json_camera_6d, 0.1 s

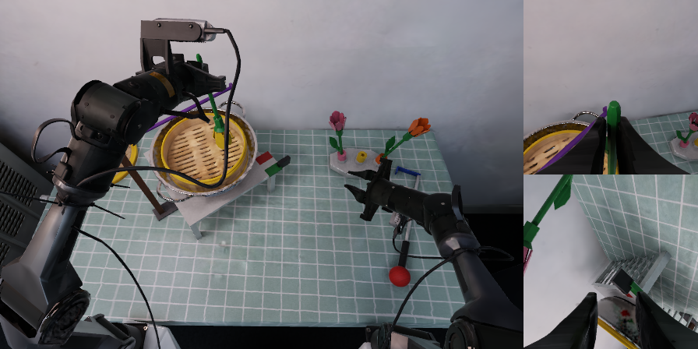R 221 16 751, -50 -26 83, -27 95 14, 25. L -105 -180 534, 28 -50 82, 96 14 -24, 7. Camera 849, 0 -50 -87
{"right": {"position": [0.221, 0.016, 0.751], "rotation": [0.824, 0.157, 0.544, -0.274, 0.952, 0.141], "gripper": 0.025}, "left": {"position": [-0.105, -0.180, 0.534], "rotation": [0.000, -0.856, -0.516, 0.960, 0.145, -0.240], "gripper": 0.007}}

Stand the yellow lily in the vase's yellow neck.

{"right": {"position": [0.221, 0.016, 0.751], "rotation": [0.824, 0.157, 0.544, -0.274, 0.952, 0.140], "gripper": 0.026}, "left": {"position": [-0.077, -0.183, 0.537], "rotation": [0.003, -0.883, -0.469, 0.881, 0.224, -0.417], "gripper": 0.000}}
